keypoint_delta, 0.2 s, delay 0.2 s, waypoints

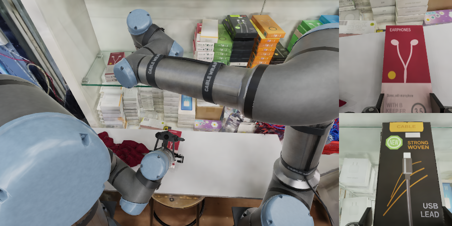R -91 489 721, 1 85 52, 100 0 -3, 88. L -14 729 396, 12 82 56, 98 0 -21, 62. Camera 773, -1 75 66, 100 2 0

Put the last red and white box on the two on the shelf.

R499492491502499502502500499 L481471505461499509536499492
